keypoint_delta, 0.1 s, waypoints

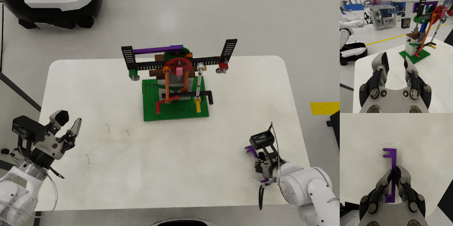R 310 867 192, -16 87 47, 95 0 32, 10. L -269 637 256, 45 4 89, 89 0 -45, 40. Camera 897, 0 92 39, 100 0 0

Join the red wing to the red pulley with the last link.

R500475502508499506490499499 L500500500495499503503499499
